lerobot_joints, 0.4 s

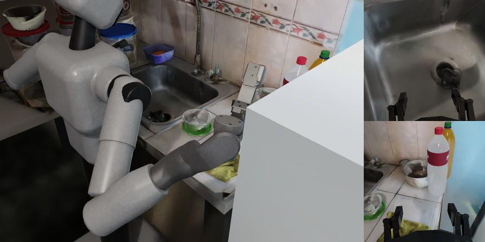R joints -49 30 91 -123 50 46 68, 252 -442 467, 90 35 -27, 36 -93 -2, 72. L joints 30 48 -31 -112 -45 48 -33, 396 364 189, 66 -39 -64, -36 -91 19, 72. Camera -392 -858 949, 55 60 -58, 74 -67 0
{"right_j1.pos": -49.1, "right_j2.pos": 29.6, "right_j3.pos": 91.0, "right_j4.pos": -122.6, "right_j5.pos": 50.1, "right_j6.pos": 45.6, "right_j7.pos": 68.1, "right_grip.pos": 100, "left_j1.pos": 29.8, "left_j2.pos": 48.4, "left_j3.pos": -30.6, "left_j4.pos": -112.0, "left_j5.pos": -44.5, "left_j6.pos": 48.2, "left_j7.pos": -33.0, "left_grip.pos": 100}

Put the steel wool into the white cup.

{"right_j1.pos": -49.1, "right_j2.pos": 29.6, "right_j3.pos": 91.0, "right_j4.pos": -122.6, "right_j5.pos": 50.1, "right_j6.pos": 45.6, "right_j7.pos": 68.1, "right_grip.pos": 100, "left_j1.pos": 17.0, "left_j2.pos": 49.2, "left_j3.pos": -7.4, "left_j4.pos": -109.3, "left_j5.pos": -40.3, "left_j6.pos": 46.5, "left_j7.pos": -24.4, "left_grip.pos": 100}
